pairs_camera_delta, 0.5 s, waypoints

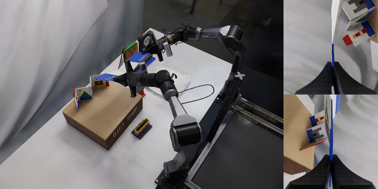R 14 -210 1226, -88 47 -10, -36 -77 -52, 2. L -110 -68 1060, -89 -3 46, 16 91 38, 2. Camera 1158, 0 -61 -79

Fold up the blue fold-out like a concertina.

R: position x=-5 y=-1 z=-7 rotation rx=-4.1 ry=-0.4 rz=+5.2 grip=-2 | L: position x=-1 y=+8 z=+6 rotation rx=+15.5 ry=+5.5 rz=-15.9 grip=-2
